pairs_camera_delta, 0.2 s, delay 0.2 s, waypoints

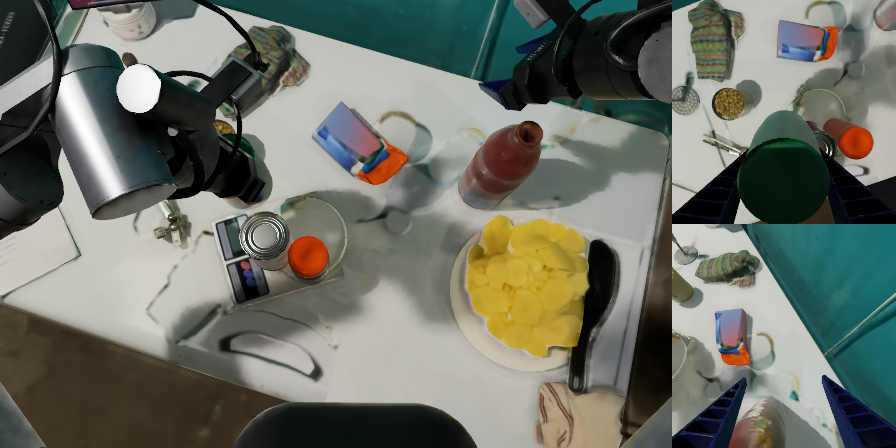R 227 -214 719, -44 -25 86, 71 -69 16, 76. L -129 -75 679, 20 -5 98, 81 57 -14, 67. Camera 910, 0 -23 -97

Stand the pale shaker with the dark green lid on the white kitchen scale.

R: position x=+0 y=+0 z=+0 rotation rx=+0.0 ry=-0.1 rz=+0.0 grip=+2 | L: position x=+48 y=+4 z=+4 rotation rx=+0.4 ry=-0.6 rz=-1.5 grip=-41
